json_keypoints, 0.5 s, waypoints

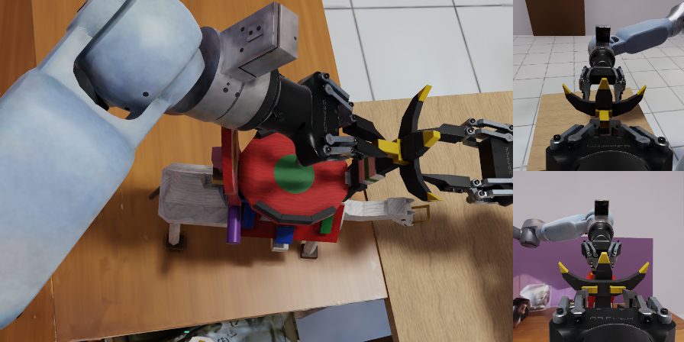R 519 -70 301, 9 99 10, 100 -9 -1, 49. L 522 -15 316, -7 -84 -54, -100 8 1, 13. Camera 294 213 872, 34 -16 -93, -6 -99 14
{"right": {"points": [508.7, -189.3, 289.4, 484.6, -67.4, 301.8, 553.8, -73.4, 301.1]}, "left": {"points": [530.0, 85.6, 380.7, 505.1, -14.0, 316.4, 538.4, -16.5, 316.1]}}

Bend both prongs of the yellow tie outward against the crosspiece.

{"right": {"points": [506.3, -179.6, 293.3, 482.0, -57.9, 305.9, 549.9, -63.4, 305.3]}, "left": {"points": [529.4, 84.9, 380.9, 511.3, -15.2, 316.5, 531.2, -16.7, 316.4]}}
